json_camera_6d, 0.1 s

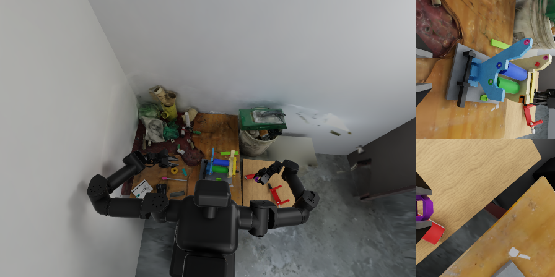R 368 306 1372, -39 53 75, -68 -72 16, 30. L -222 168 1267, 76 23 61, 11 88 -46, 30. Camera 1424, 2 -47 -88
{"right": {"position": [0.368, 0.306, 1.372], "rotation": [-0.624, 0.445, -0.642, -0.676, -0.720, 0.158], "gripper": 0.030}, "left": {"position": [-0.222, 0.168, 1.267], "rotation": [0.640, -0.418, -0.645, 0.108, 0.880, -0.463], "gripper": 0.030}}

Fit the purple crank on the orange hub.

{"right": {"position": [0.357, 0.295, 1.375], "rotation": [-0.650, 0.303, -0.697, -0.580, -0.791, 0.197], "gripper": 0.013}, "left": {"position": [-0.222, 0.167, 1.267], "rotation": [0.640, -0.417, -0.646, 0.107, 0.880, -0.462], "gripper": 0.030}}
